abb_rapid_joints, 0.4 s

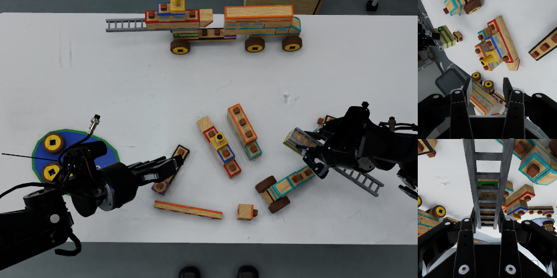R joints 103 -46 -51 95 -86 -2 15, 391 -187 138, 34 50 -80, -84 54 -2, 32. L joints -69 58 4 -120 39 0 12, 339 97 188, 44 -66 -61, 11 72 -69, 46. Camera 166 21 1005, 26 0 -97, -1 -100 0
T_ROB_R: MoveAbsJ [102.8,-45.6,-51.2,94.8,-86.4,-1.7,14.8], vmax, fine, tool0;
T_ROB_R: g_MoveTo 32.0;
T_ROB_L: MoveAbsJ [-68.7,58.5,4.1,-120.0,38.8,0.5,12.3], vmax, fine, tool0;
T_ROB_L: g_MoveTo 45.8;

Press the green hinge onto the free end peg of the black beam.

T_ROB_R: MoveAbsJ [104.4,-42.3,-49.7,97.3,-90.9,-3.9,16.8], vmax, fine, tool0;
T_ROB_R: g_MoveTo 0.0;
T_ROB_L: MoveAbsJ [-69.2,57.3,5.6,-119.2,49.3,-0.9,10.1], vmax, fine, tool0;
T_ROB_L: g_MoveTo 47.0;
